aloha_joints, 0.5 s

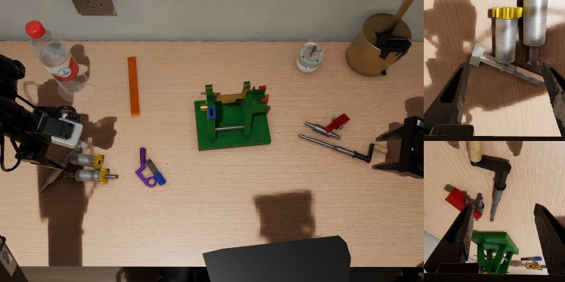R joints -7 90 -54 35 18 105, 274 -316 76, 24 26 -94, -92 37 -13, 57. L joints 6 122 -103 69 -15 113, 359 328 70, -6 -26 -96, -96 29 -2, 70. Camera 100 56 683, 37 -4 -93, -12 -99 0
[0.111, 2.125, -1.800, 1.200, -0.262, 1.980, 0.75, -0.120, 1.569, -0.947, 0.616, 0.308, 1.830, 0.61]

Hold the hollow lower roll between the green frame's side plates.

[0.116, 2.136, -1.802, 1.203, -0.266, 1.978, 0.75, -0.123, 1.669, -1.012, 0.662, 0.327, 1.955, 0.61]
